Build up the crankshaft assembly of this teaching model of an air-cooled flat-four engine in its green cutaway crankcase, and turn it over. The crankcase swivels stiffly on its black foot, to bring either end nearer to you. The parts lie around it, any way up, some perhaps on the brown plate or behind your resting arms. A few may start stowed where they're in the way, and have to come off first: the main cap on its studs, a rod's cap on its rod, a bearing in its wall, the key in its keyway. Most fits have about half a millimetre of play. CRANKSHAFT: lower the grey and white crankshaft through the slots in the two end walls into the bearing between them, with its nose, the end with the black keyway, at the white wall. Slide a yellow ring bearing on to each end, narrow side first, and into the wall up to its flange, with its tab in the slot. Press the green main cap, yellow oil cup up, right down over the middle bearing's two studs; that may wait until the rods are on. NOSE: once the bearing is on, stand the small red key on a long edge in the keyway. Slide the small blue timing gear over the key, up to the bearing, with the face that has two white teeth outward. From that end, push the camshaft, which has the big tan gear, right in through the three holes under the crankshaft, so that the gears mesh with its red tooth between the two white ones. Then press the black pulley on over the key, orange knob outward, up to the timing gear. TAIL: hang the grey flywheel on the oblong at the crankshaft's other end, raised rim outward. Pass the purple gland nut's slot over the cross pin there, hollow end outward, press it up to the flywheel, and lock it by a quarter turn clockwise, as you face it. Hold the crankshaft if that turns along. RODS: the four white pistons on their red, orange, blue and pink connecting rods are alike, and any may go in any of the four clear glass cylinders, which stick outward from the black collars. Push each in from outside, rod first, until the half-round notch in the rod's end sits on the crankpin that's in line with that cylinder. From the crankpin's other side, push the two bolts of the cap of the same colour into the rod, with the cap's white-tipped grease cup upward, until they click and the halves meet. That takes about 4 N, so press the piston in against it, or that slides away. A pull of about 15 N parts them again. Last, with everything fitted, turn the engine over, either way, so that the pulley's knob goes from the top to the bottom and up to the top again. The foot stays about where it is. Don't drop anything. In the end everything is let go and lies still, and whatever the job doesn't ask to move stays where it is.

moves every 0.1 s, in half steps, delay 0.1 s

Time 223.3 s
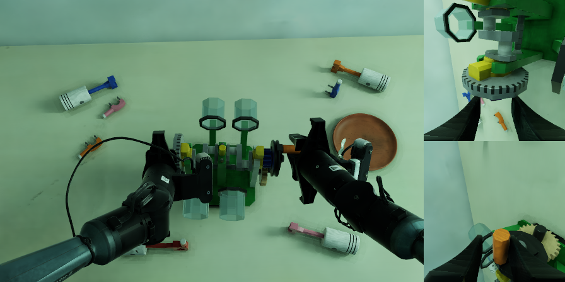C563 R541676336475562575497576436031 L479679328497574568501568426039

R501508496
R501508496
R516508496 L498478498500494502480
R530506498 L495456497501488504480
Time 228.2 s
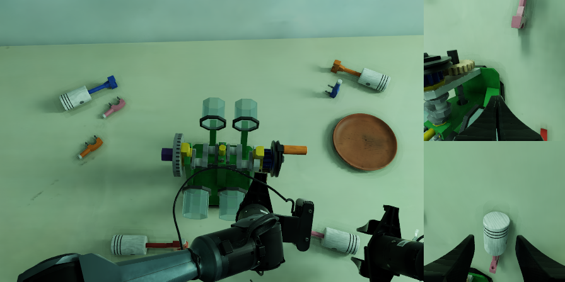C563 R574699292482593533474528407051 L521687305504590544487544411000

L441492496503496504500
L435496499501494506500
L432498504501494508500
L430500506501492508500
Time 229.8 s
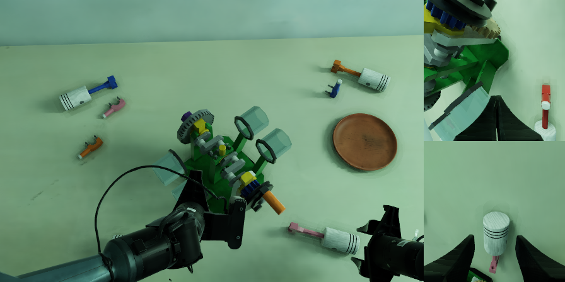C563 R574699292482593533474528407051 L493686307505590544487545411000

L448496544
L452496543
L458494543
L463492540
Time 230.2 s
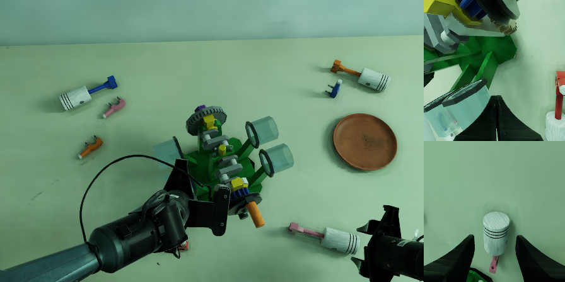C563 R574699292482593533474528407051 L486686312503590544487544411000

L469492535
L475492526
L479492525
L479492525
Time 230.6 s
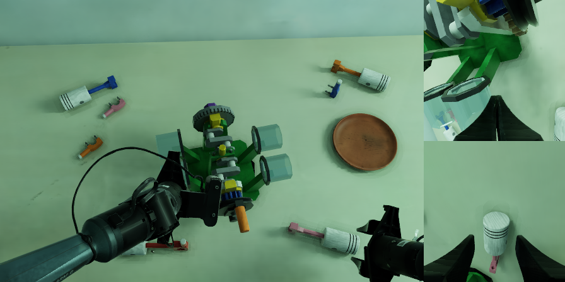C563 R574699292482593533474528407051 L483686315503590544487544411000

L480492527
L480492529
L480490531
L486490528
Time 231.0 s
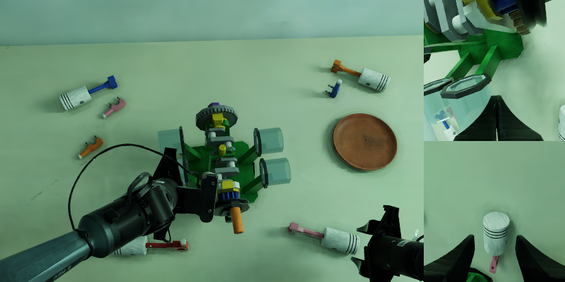C563 R574699292482593533474528407051 L482686317503590544487544411000

L489490524
L493490519
L495490519
L495490519
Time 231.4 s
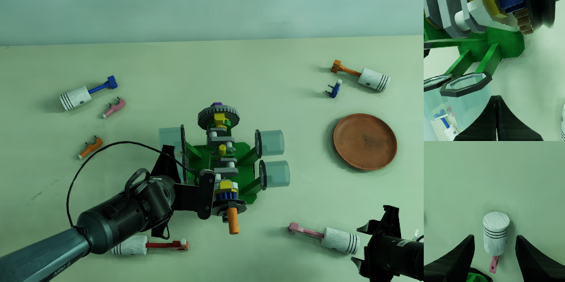C563 R574699292482593533474528407051 L481686318502590544486543411000

L494490517
L494492515
L497492510
L499492508
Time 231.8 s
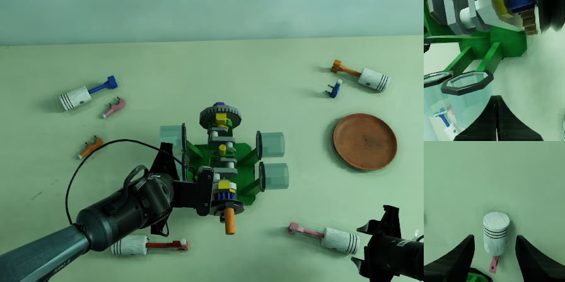C563 R574699292482593533474528407051 L480686319502590544488544411000

L501494506
L503496504
L502496502
L502496502
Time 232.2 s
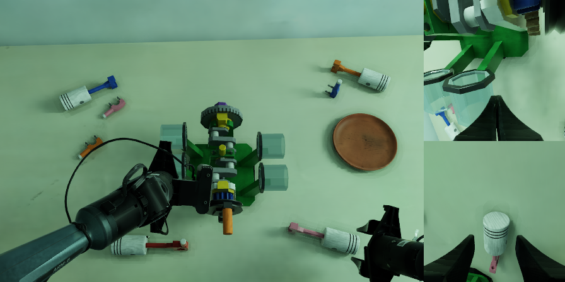C563 R574699292482593533474528407051 L480686320502590544488544411000

hold
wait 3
R505472521512500498500 L501480482
R508446543524500497500 L501460464500498500500
R507454519512498498500 L491458469497484492500
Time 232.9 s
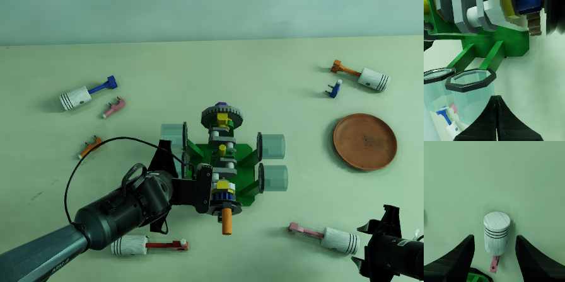C563 R574698293482592534474529408051 L480684320502589546488545412000

R504470487498498500500 L484472472492470487500
R496512472486498502500 L479492481487460482500
R489544479484498500500 L480500485485454478500
R493536495492500499500 L478502489484452476500
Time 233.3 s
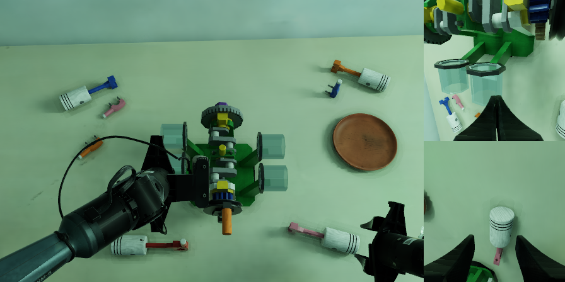C563 R575696292482592534475529408051 L479677319503588547503547412000

R496520501 L478504489486452476500
R499504504 L478504489486452476500
L480504491486454476500
L483502492484454476500
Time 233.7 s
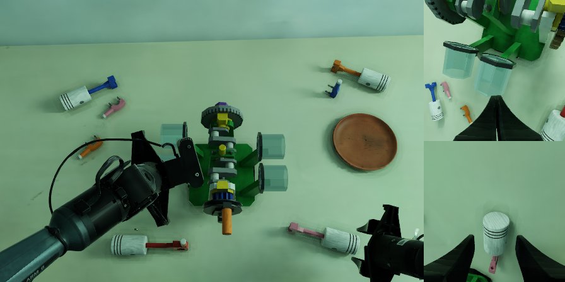C563 R574699292482593532475527407051 L476676321504589545530542414000

L483502492484454476500
L482502490486452476500
L482504490486452476500
L482504490486452476500
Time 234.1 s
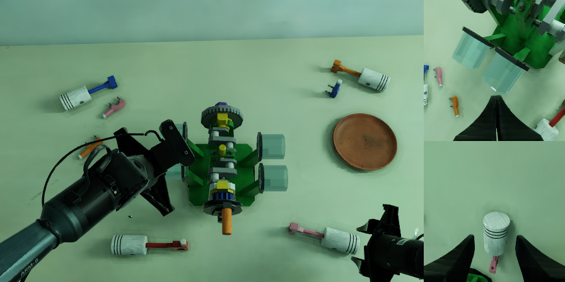C563 R574699292482593532475527407051 L474674323505590543555533423000

L485504492486454476500
L485502492486454474500
L485502492486454474500
L487502494486454474500
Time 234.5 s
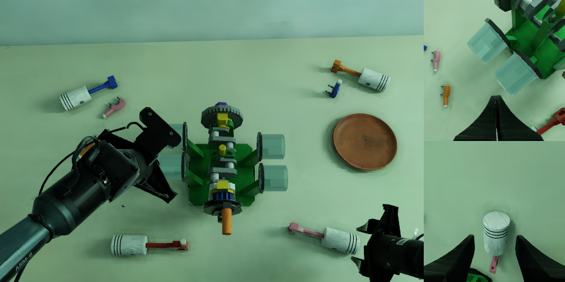C563 R574699292482593532475527407051 L471673325506591542575523438000

L487502494484454474500
L487504494484454474500
L487506494484454474500
L489508495484456474500
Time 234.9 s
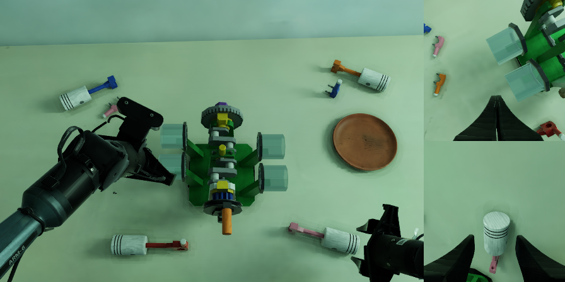C563 R574699292482593532475527407051 L469671327509591541590510458000

L490510497484456474500
L490512499484456474500
L492514499482454474500
L492516501482454474500
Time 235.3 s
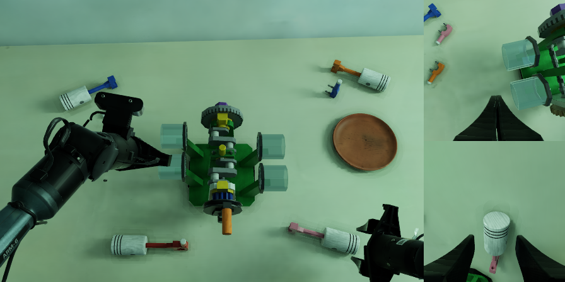C563 R574699292482593532475527407051 L466670330511591541598496481000

L492516501482454474500
L492518501480458477500
L494520499481462479500
L497520496483470482500
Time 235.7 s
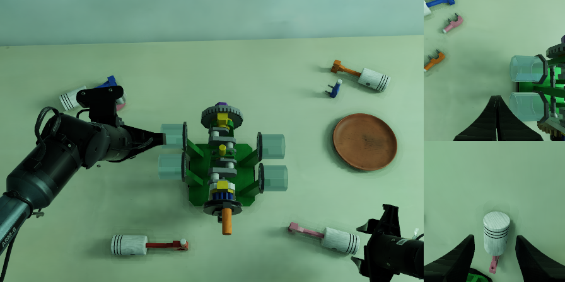C563 R574699292482593532475527407051 L464669333513591540599484505000

L499520494483472482500
L499520494483474482500
L497520496483472482500
L499520492486478486500
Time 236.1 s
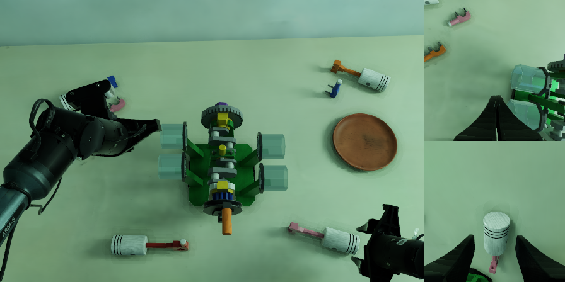C563 R574699292482593532475527407051 L462670335515591539595476520000

L504520487486486490500
L508520485489494494500
L508518483489496495500
L508518483489498495500
